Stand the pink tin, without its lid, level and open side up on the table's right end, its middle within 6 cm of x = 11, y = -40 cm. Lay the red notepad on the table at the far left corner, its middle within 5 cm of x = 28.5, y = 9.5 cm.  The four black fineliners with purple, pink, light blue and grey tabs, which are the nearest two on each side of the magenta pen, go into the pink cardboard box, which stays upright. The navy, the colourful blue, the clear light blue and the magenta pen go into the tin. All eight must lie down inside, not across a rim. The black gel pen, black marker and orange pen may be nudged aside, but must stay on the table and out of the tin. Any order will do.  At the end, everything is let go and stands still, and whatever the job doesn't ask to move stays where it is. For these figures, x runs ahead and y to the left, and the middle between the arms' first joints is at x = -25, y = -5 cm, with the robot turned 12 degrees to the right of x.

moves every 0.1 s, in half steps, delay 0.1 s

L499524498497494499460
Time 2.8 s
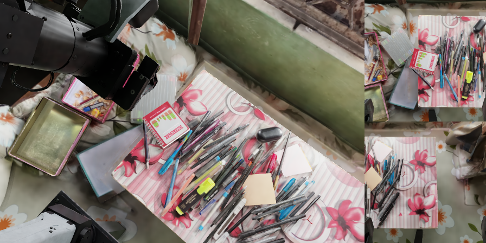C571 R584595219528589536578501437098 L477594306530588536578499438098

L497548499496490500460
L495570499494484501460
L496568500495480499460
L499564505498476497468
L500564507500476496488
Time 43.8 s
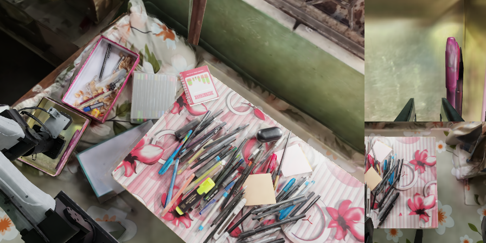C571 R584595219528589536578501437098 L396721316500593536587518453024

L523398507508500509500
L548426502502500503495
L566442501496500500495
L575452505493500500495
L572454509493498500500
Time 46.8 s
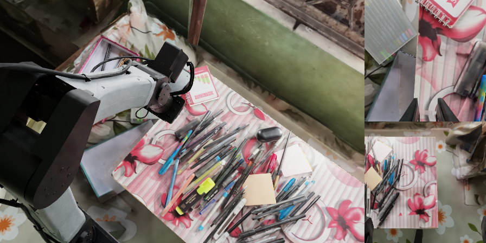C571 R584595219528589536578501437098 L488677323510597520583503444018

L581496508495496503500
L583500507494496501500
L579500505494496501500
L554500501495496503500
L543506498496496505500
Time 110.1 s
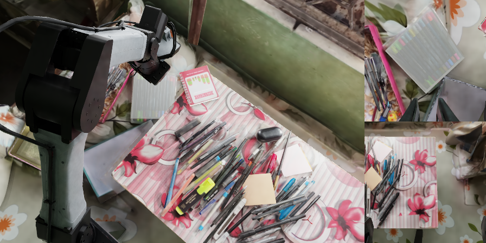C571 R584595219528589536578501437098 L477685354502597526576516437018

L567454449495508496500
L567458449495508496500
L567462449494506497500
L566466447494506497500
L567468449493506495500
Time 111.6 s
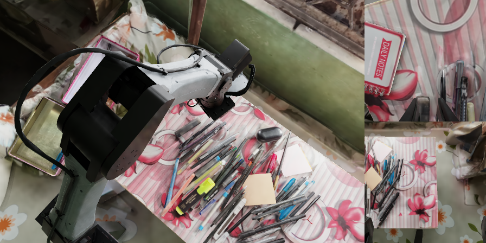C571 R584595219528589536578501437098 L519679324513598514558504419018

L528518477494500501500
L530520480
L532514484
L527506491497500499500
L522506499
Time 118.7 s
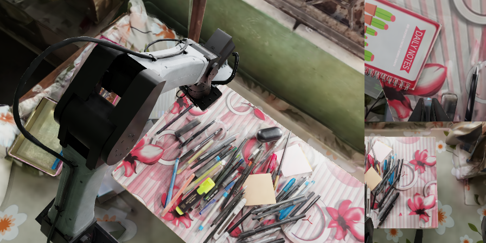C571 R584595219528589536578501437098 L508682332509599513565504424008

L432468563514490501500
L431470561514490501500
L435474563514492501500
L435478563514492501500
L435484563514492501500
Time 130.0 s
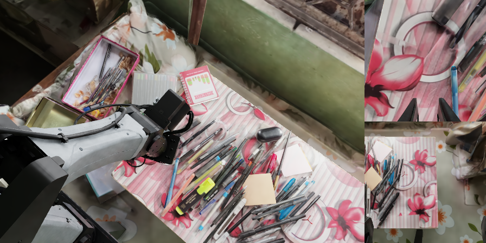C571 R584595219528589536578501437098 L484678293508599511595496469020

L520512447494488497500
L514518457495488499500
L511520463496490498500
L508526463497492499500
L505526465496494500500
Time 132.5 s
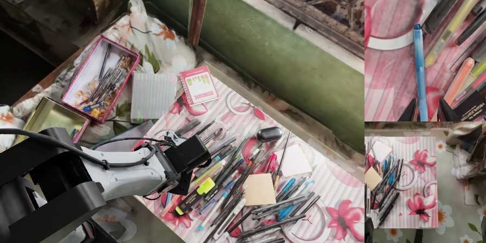C571 R584595219528589536578501437098 L491686277510599507597492476020

hold
L496512498495498503500
L494524494492496507500
L495522496492496507500
L503520498494496506500
L513514506497496502500
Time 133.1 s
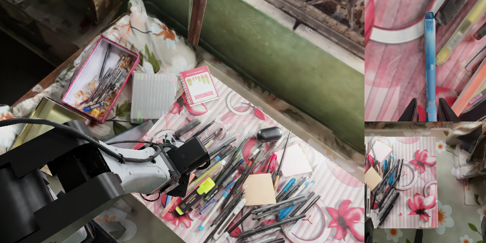C571 R584595219528589536578501437098 L489690275504600503597497477020

L514516508495498503500
L514514508497498502500
L513512506497500502500
L512512505497500502500
L513506506
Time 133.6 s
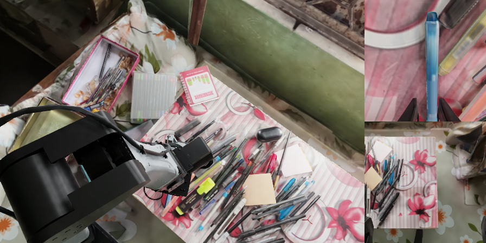C571 R584595219528589536578501437098 L489694275500600501597500478020

L513506506498498501500
L510504506498498501500
L510504506
L509500504
L509498504
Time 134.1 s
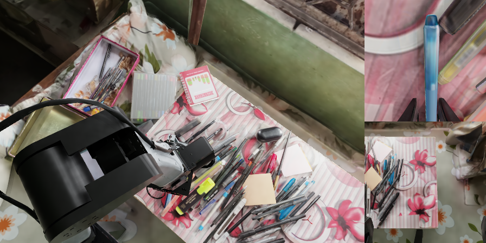C571 R584595219528589536578501437098 L489696276498600499598502478020

L509498504
L506498503499500498495
L506498503499500498495
L503498501497500499495
L502498499498500501495
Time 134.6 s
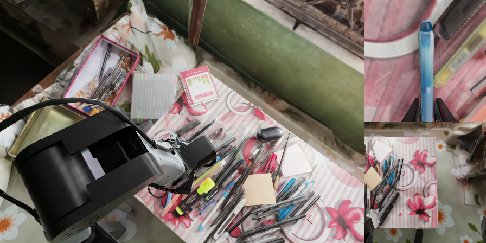C571 R584595219528589536578501437098 L491696276499600500598501478015

L498500497498500501495
L497500495498502501495
L496500498498500501495
L496500498498500501495
L498500497498500501495
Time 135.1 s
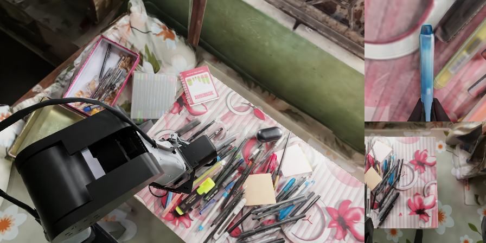C571 R584595219528589536578501437098 L491696276499600500598501478008

L499500498500502500495
L499500498500500500508
hold
hold
hold
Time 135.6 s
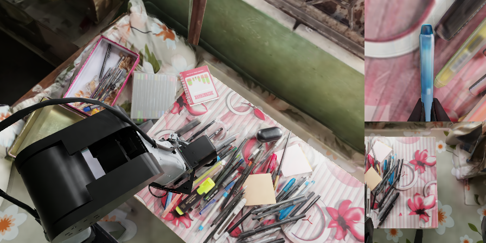C571 R584595219528589536578501437098 L491696276498600499598501478009

L497496506
L492490514
L487488529
L481486543
L490464543509502488500
L501442534516506479500
L504414523525508471500
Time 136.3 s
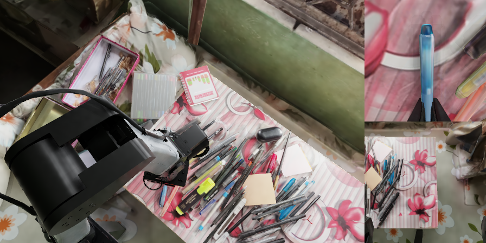C571 R584595219528589536578501437098 L487694281499600499598501481009

L503400517529506467500
L476416519524506477500
L451438524518506487500
L427470526507508505500
L418488522501510513500
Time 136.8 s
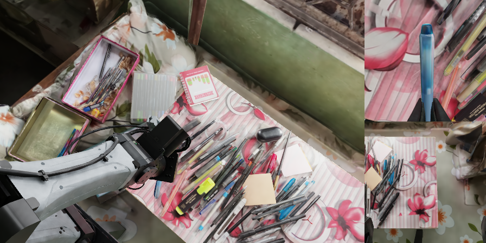C571 R584595219528589536578501437098 L483678285515598514597488479009

L416494524498514517500
L416494524498516517500
L417492525500518516500
L419490529503520517500
L419492531503520517500
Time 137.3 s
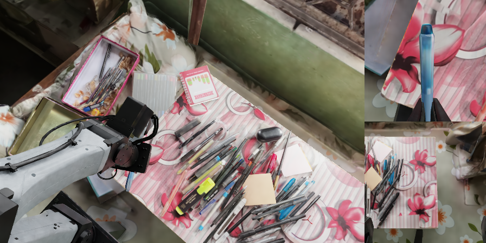C571 R584595219528589536578501437098 L466678289506599510597497478009

L417492537506520518500
L418496541507518517500
L419500543507518517500
L420508545508520514500
L420510549510520513500
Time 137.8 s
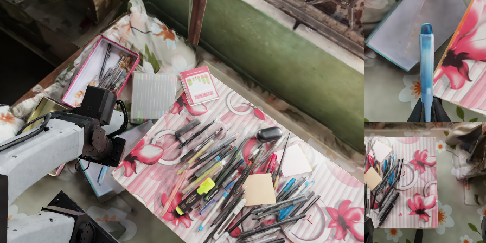C571 R584595219528589536578501437098 L449679292497600507596504473009

L420512554514520512500
L421514558514520512500
L420518561516518511500
L420522561518518510500
L418524562519518509500
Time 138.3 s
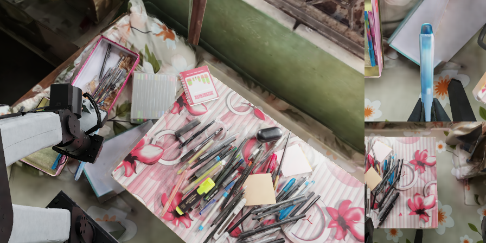C571 R584595219528589536578501437098 L434684296493600507595508468009

L419524564520518511500
L418524566522518510500
L417524567522518510500
L414524567522518510500
L416524566521518508500
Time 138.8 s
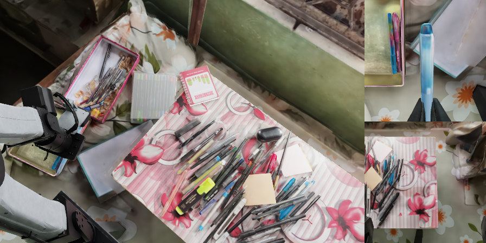C571 R584595219528589536578501437098 L419692301490599510593513464009

L417524565521518508500
L416524563521516508500
L417524560521516508500
L416526558519516509500
L417526556518516508500
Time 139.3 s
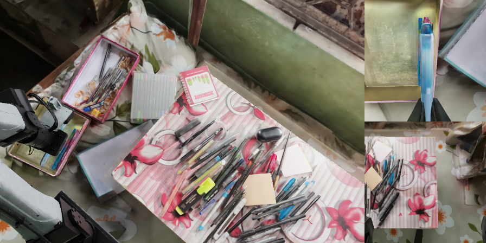C571 R584595219528589536578501437098 L404700307489598516590517460009

L417528556518516508500
L422534553516514507500
L428542551515514505500
L443554550511512503500
L456558544508510502500
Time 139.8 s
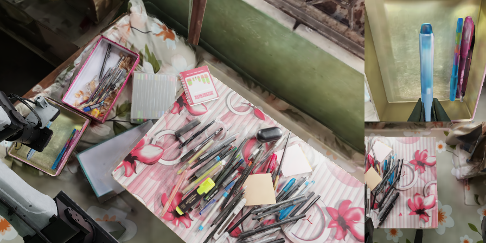C571 R584595219528589536578501437098 L389709314488597521588520457009

L472542535507508500500
L480536530507506500500
L483532526507504500500
L483534526506502499500
L485532522
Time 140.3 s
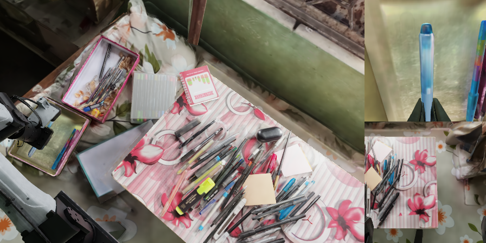C571 R584595219528589536578501437098 L386720318490597521587519454009

L487520521
L490516518
L490514518504502500500
L491516519
L491516519
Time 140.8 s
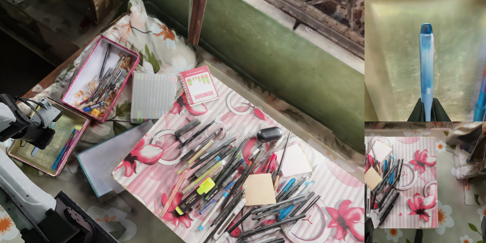C571 R584595219528589536578501437098 L385724319490598520587518453009

L495518515
L495516512
L497510511
L495504515
L493500516
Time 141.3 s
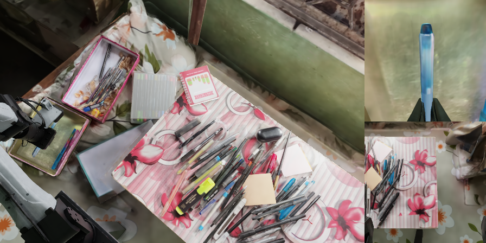C571 R584595219528589536578501437098 L385727320491598519587517453009

L493500516
L495500515504500500516
L495500512504500500516
L497500511504500500510
L501502506
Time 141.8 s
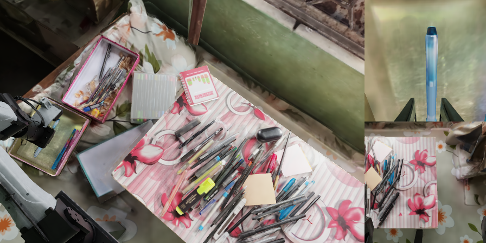C571 R584595219528589536578501437098 L384727321491597520587518453024

hold
hold
hold
hold
hold
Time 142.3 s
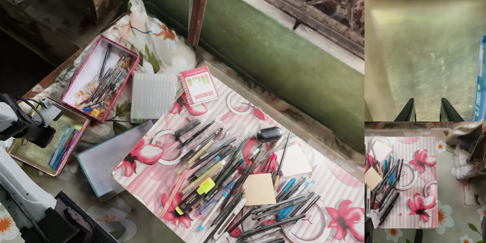C571 R584595219528589536578501437098 L384727321491597521587518453024

hold
hold
hold
L503470494510502497500
L506442487520504491500
L503412482533506485514
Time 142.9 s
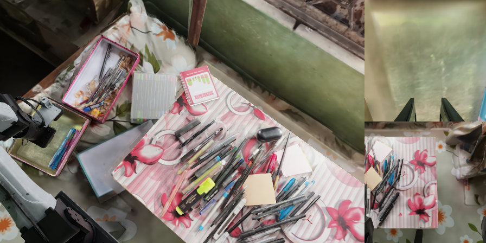C571 R584595219528589536578501437098 L385727320493597522587517453024

L485384495546508487514
L462392518556510488508
L455414526559512486500
L457446525554514485500
L463464524545516485500
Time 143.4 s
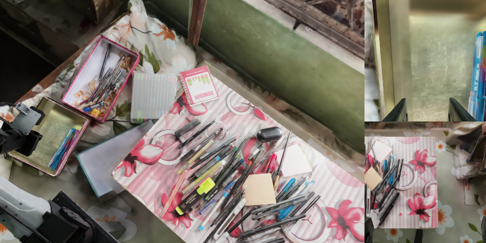C571 R584595219528589536578501437098 L380713317503589546589519458038

L470476524538516489500
L487490517530514487500
L499500505518510487500
L501504502512508488500
L497504499508506493500
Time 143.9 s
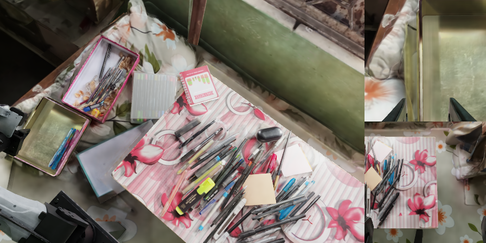C571 R584595219528589536578501437098 L373710321510577563588523458038

L495504499506504494500
L494506497506504494500
L494506497506502494500
L498504497504502495500
L504502495
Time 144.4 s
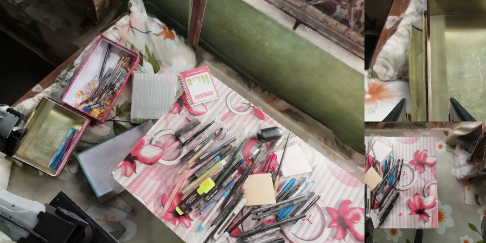C571 R584595219528589536578501437098 L370712322512575565588523458038

L506500494
L504500495
L504500495
L504500495
L504500495
L502500496
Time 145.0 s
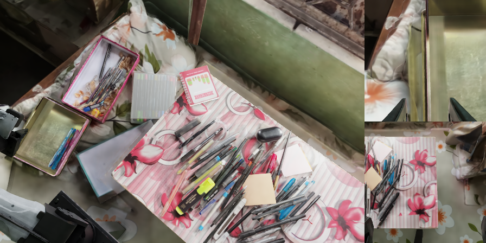C571 R584595219528589536578501437098 L371712322513574565588522457038

hold
hold
hold
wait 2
L496514505499500498500
L493528509498500497500
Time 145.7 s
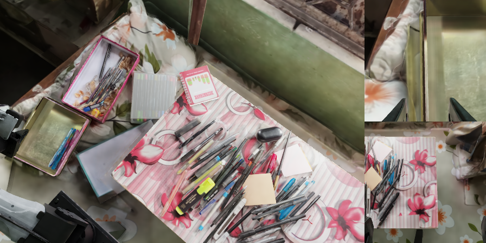C571 R584595219528589536578501437098 L371712321514574566588522457038

L495526507
L501526506
L503522505497500495500
L501522509
L502522508
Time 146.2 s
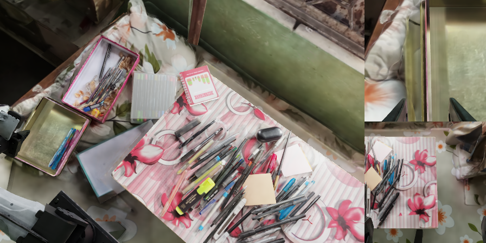C571 R584595219528589536578501437098 L369717322515575565588520457038

L507518508
L507518508
L502514508
L501512509499500498500
L499510510
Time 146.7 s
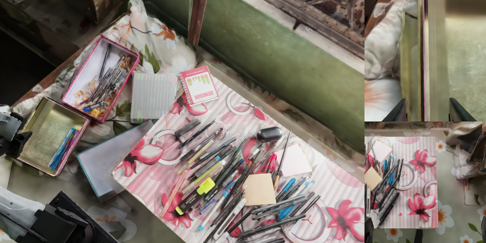C571 R584595219528589536578501437098 L369721323516575564588518457038

L501508509
L506506506
L508504502
L506502503
L506502503
L507502505
L506502503496498498463
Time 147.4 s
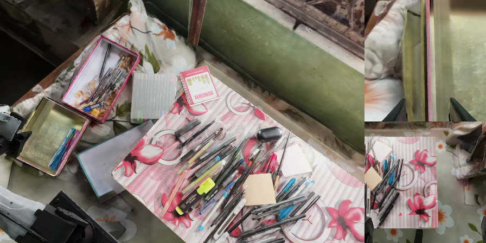C571 R584595219528589536578501437098 L368722323516575565588519457038

L506502503497500499463
L505502501497500499484
hold
hold
hold
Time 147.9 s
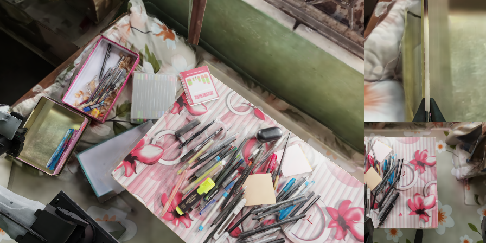C571 R584595219528589536578501437098 L368722324516575565588519457003

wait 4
L502486496
L505470493501500502498
L506454487
L500434488504500507498
L484404496510500513498
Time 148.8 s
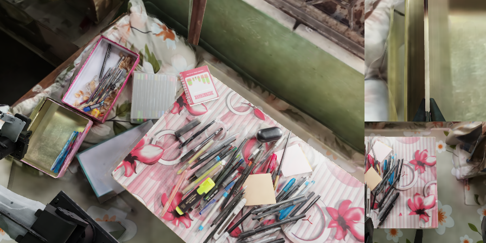C571 R584595219528589536578501437098 L373722321518576562589514456003

L475380501514500520498
L484376509510504517498
L502382515505510513498
L517396520497514506498
L537406524491516501498
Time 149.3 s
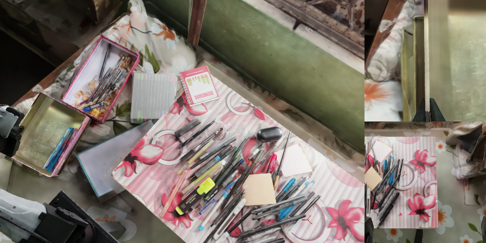C571 R584595219528589536578501437098 L374706321515577562587519455003

L550414522486516496498
L551414519485516495498
L547414517484514493498
L541410518484512493498
L538406522485512495498
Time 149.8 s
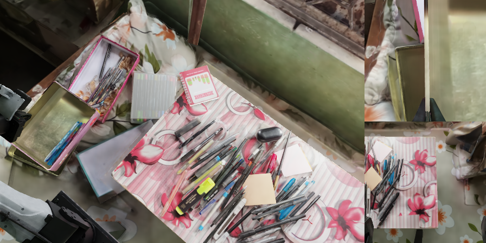C571 R584595219528589536578501437098 L386694326525582551582510443003

L539404523485512495498
L542404520484512493498
L542406517486510492498
L527426507490506494498
L511446498495502496498
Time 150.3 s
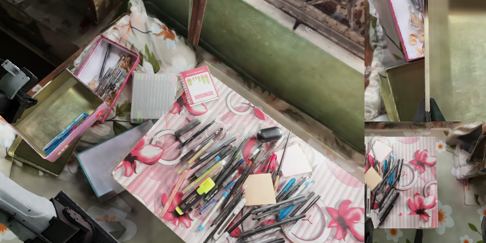C571 R584595219528589536578501437098 L395681331533586538575500434003

L497460495
L492466498
L486464504505498501498
L483464507508498502498
L486466508508498502499
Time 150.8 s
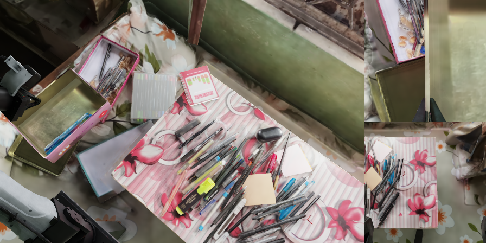C571 R584595219528589536578501437098 L398679330536587533574495433003

L488472507506498503498
L492484502
L498496501
hold
hold
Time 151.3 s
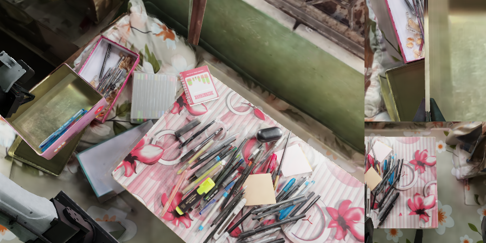C571 R584595219528589536578501437098 L396675331534587536575498434003

hold
hold
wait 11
L524502493
L549502485
L576498479
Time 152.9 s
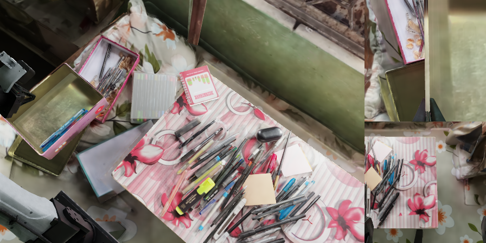C571 R584595219528589536578501437098 L397676330534587536575498434003

L584484485
L581476496506500506498
L575480498506498506498
L575486493506496506498
L574490491503496505498
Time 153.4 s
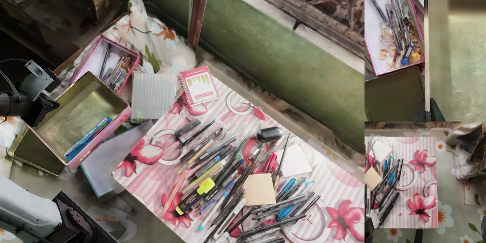C571 R584595219528589536578501437098 L415675325537586535574496433003

L576490490503494505498
L572490492504494507498
L569490492502494508498
L568492493502492508498
L569492495502492508498
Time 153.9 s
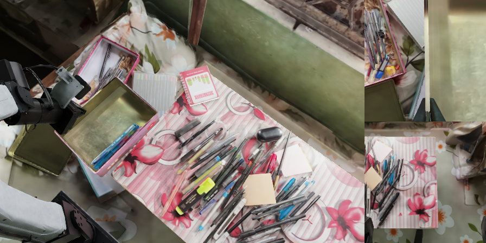C571 R584595219528589536578501437098 L434674320538586534573495432003

L568494493504492507498
L568492493504490507498
L567492496505490509498
L565492497505488509498
L565492497507488508498
